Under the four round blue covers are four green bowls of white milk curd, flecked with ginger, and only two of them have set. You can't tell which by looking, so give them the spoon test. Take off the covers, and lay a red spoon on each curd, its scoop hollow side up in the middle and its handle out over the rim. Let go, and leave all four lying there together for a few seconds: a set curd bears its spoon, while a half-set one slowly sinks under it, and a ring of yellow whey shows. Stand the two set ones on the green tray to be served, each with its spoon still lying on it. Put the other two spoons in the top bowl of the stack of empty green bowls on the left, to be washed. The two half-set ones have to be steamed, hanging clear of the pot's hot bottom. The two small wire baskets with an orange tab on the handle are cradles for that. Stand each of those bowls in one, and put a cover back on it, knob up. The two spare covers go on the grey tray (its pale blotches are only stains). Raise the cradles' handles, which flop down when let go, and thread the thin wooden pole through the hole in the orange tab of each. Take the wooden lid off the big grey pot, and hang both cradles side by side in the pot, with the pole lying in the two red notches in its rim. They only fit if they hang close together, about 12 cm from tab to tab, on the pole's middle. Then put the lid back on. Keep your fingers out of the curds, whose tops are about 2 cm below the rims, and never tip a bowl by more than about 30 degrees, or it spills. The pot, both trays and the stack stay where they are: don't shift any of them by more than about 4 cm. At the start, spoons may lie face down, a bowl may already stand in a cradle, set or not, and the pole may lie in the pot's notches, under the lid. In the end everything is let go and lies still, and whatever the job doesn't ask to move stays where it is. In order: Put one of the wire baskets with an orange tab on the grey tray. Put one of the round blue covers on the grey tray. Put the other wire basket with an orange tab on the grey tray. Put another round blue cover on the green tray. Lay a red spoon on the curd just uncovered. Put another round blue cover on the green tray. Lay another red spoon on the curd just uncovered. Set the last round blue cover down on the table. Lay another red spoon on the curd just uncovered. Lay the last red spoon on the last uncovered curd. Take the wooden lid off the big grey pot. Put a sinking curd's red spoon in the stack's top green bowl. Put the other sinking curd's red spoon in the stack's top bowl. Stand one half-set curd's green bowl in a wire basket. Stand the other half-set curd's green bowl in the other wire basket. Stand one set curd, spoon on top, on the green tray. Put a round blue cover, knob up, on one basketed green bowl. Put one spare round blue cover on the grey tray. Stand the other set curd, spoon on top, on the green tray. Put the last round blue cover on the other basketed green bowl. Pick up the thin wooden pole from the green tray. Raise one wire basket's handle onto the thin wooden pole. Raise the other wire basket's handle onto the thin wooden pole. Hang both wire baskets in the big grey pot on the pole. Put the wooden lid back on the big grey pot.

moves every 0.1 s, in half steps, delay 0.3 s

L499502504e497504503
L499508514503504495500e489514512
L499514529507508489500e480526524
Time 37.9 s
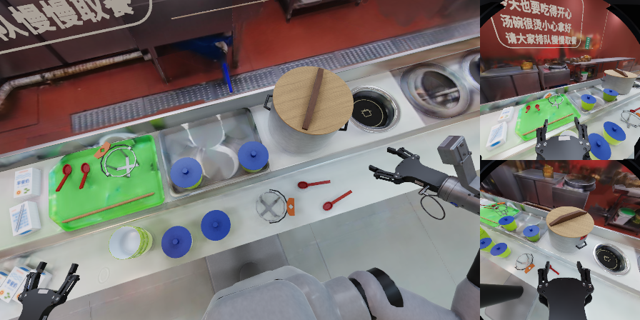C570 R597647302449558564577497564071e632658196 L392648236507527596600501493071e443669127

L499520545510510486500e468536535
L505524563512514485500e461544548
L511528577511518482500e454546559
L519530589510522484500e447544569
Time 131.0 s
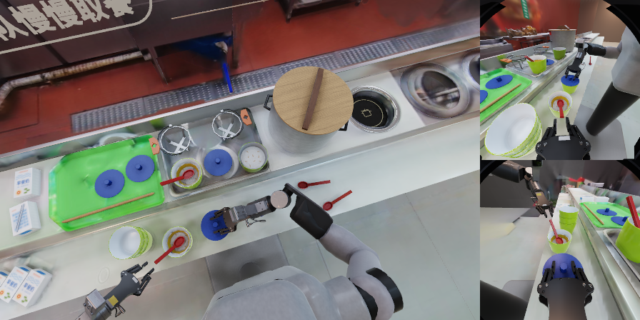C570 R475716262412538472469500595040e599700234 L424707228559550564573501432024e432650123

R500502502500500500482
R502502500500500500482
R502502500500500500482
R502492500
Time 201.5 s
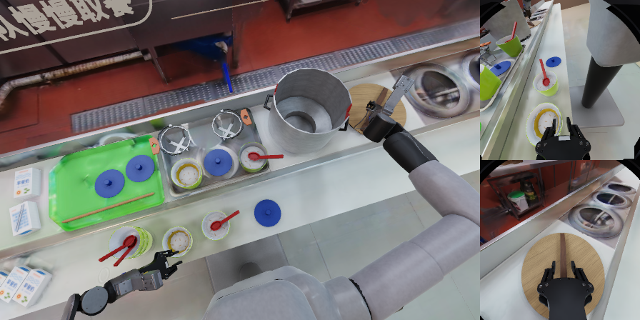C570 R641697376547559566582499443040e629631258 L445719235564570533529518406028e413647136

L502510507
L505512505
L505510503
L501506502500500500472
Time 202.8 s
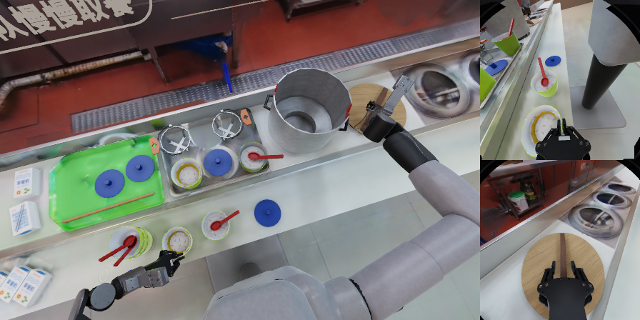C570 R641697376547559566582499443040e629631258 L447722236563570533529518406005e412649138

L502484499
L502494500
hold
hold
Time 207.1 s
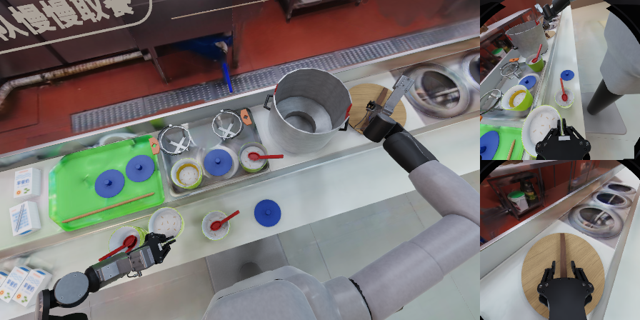C570 R641697376547559566582499443040e629631258 L448686250560570538537518409005e409658145

L497498503
L497498503
L497498503
L497498503
L497498503
L498500501
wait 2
L497498503e500502502
L499494510500498498497e496506509
L503488519501496496497e492512516
L507480529501494496497e489518526
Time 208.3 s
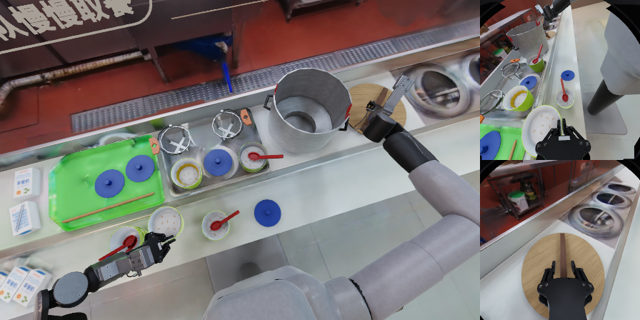C570 R641697376547559566582499443040e629631258 L448685251560570539537518409005e408658146

L508474535503494497497e485522535
L508468541505494497497e483522543
L509464546503492497497e481520549
L511460546502492499497e478516554
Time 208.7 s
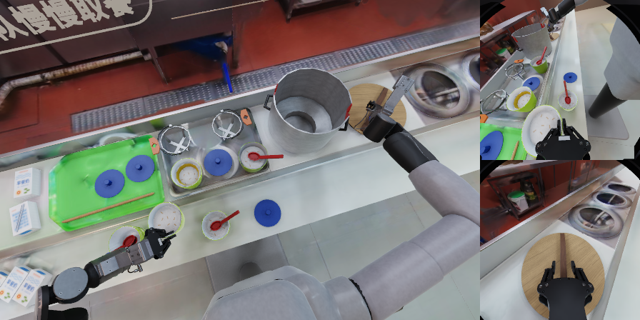C570 R641697376547559566582499443040e629631258 L449683255561568541541517410005e407661149

L512456544502494499497e478510556
L510456542502492500497e477504558
L506456541501492502497e478500556
L506458534501492504497e480494555
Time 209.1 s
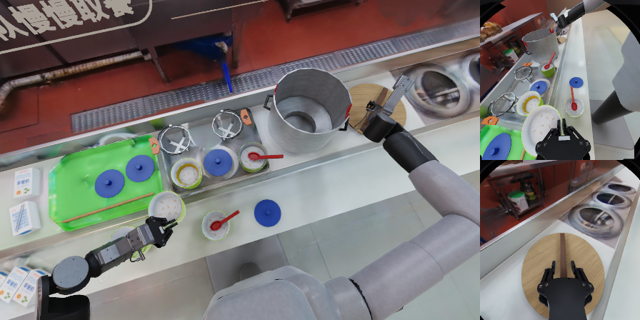C570 R641697376547559566582499443040e629631258 L451677263560567544546516413005e403664159

L502460532501492504497e481488549
L501464527501492504497e483486543
L498468522501492504497e485484535
L499474518501494504497e489484528
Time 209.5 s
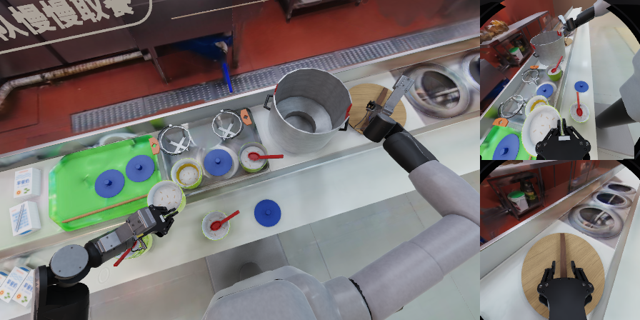C570 R641697376547559566582499443040e629631258 L452669270556568547551516416005e399664170

L499480512501494504497e490488522
L498486508e495492513
L499492504e499496506
hold
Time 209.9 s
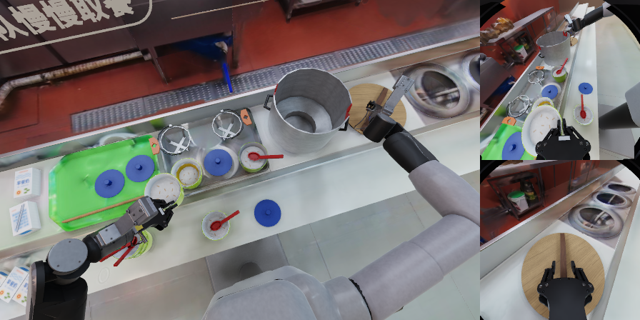C570 R641697376547559566582499443040e629631258 L452664274552569550555517419005e396661176

hold
hold
hold
L490500514500496498497e502506507
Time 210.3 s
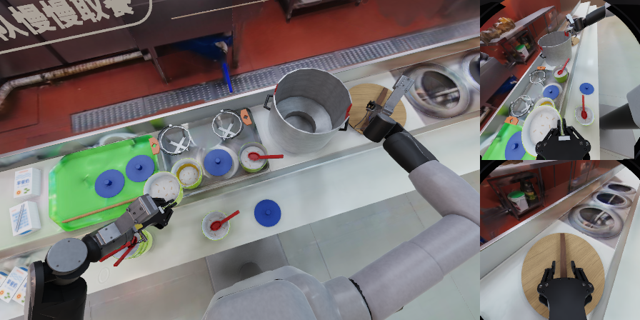C570 R641697376547559566582499443040e629631258 L453662274551569551556518419005e396661178

L469496550504488493497e507524531
L451498597507480487497e515546564
L447506635506478483497e524556599
L466520659502480484497e536552629
L497530666498486491497e544534645
L530532658496492501497e551512649
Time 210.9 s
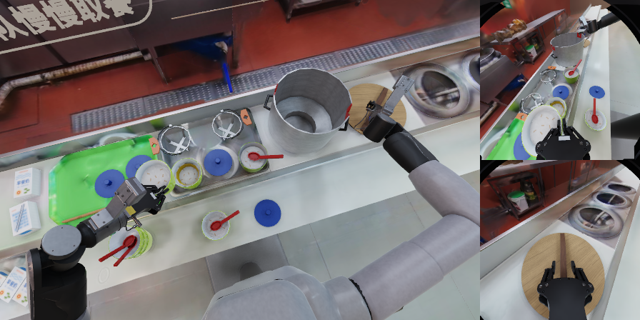C570 R641697376547559566582499443040e629631258 L444663288548565558565518426005e398666187

L549528640493496511497e552492637
L555518609494500515497e546480611
L543504565498502510497e532482570
L523498524e514490528
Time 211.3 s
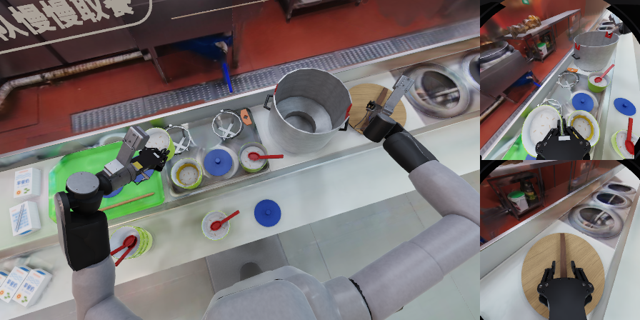C570 R641697376547559566582499443040e629631258 L443670320542566562574515434005e406672212

L505498505
hold
hold
hold
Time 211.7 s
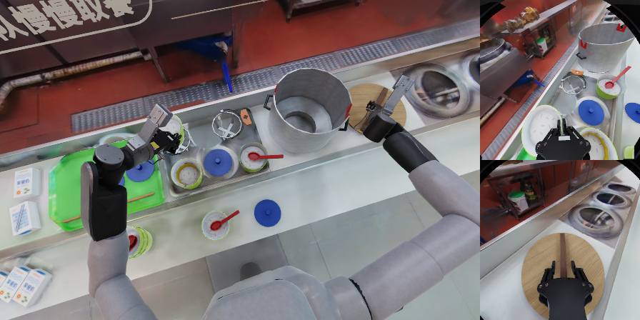C570 R641697376547559566582499443040e629631258 L449672331539569561572518433005e412670225

L498512500
L499524498
L499528496
L501528496e486498482
L500528498e484494482
L497534497
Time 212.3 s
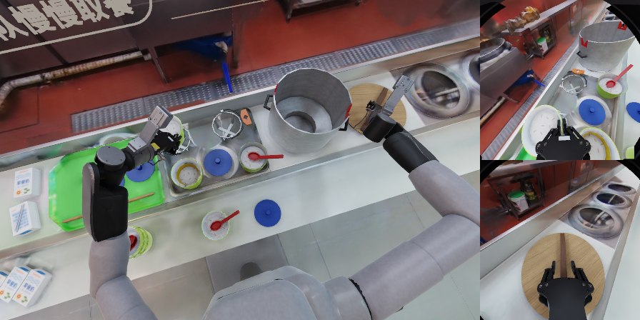C570 R641697376547559566582499443040e629631258 L449674331538569561573518434005e412671224

L502532499
L505534497
L505528497
L504528499
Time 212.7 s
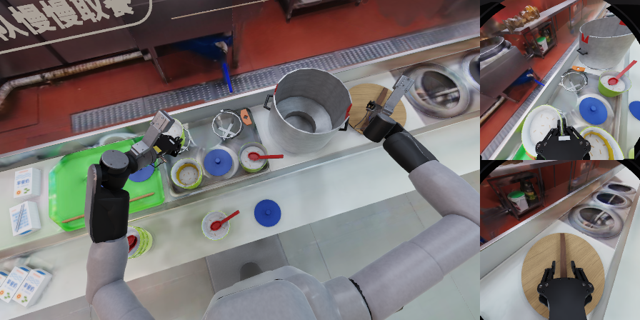C570 R641697376547559566582499443040e629631258 L448680331538569561573518434005e410672221

L504528499e496504491
L502532499e497504489
L499534498
L500526498
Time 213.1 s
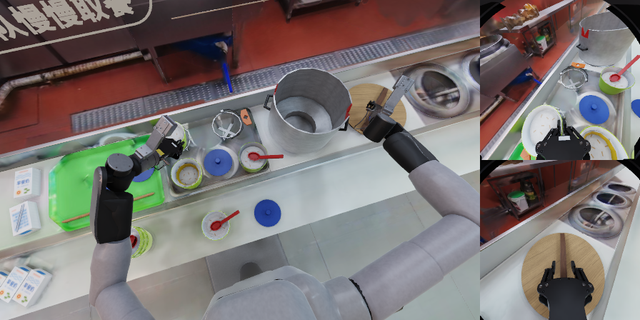C570 R641697376547559566582499443040e629631258 L449685331539569561573518434005e411674219

L502522499
L502522499
L502516499500502500519
L502508499500500500519
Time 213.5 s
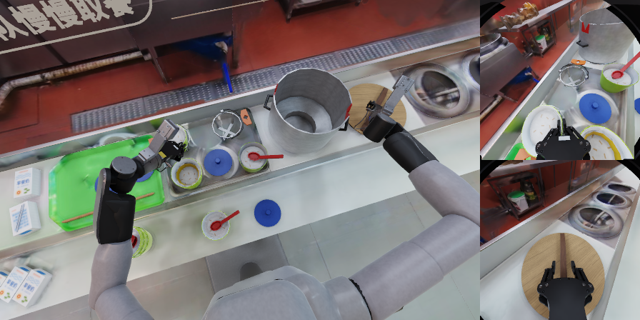C570 R641697376547559566582499443040e629631258 L448690331538569561573518434005e411675217

L502504500498500500515
L502504499
L502502499
L502502499
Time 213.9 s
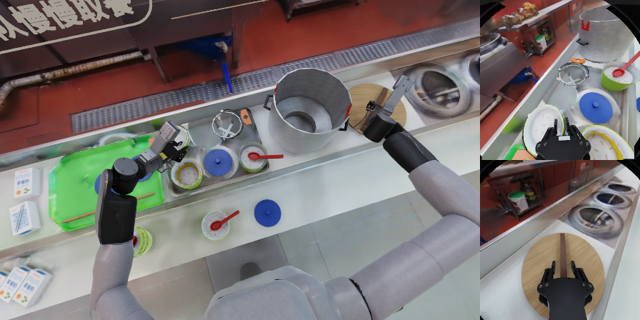C570 R641697376547559566582499443040e629631258 L448692331538569561572518434021e411676217

L502502499
L498494491
L495484486
L491476485
L493478488
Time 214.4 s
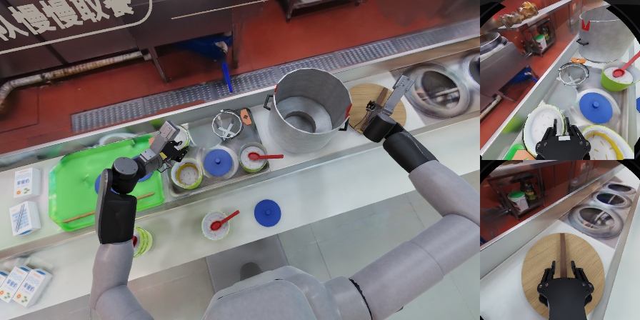C570 R641697376547559566582499443040e629631258 L448692331539570561572518433022e411676217

L493478488
L493476486
L491474485
L495482488
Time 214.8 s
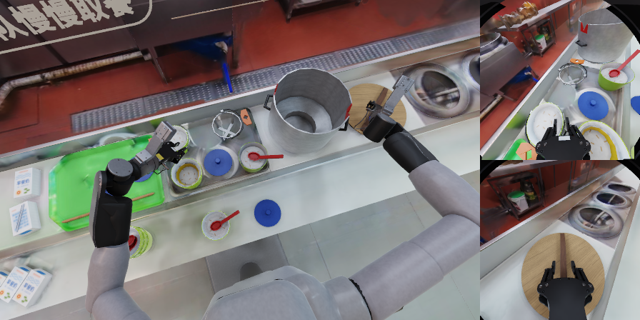C570 R641697376547559566582499443040e629631258 L447688328539570560572518433022e409674216

L497492495
hold
hold
hold
